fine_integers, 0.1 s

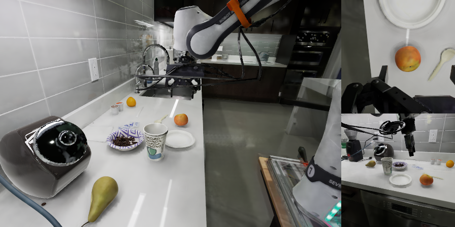R 498 -230 183, 3 -23 -97, 99 17 -1, 89. Camera 368 491 422, 22 -89 -40, -97 -26 4
49773,-22970,18274,19113,22599,-2297,8860

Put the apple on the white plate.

51331,-26337,15881,19665,23008,-1224,8850
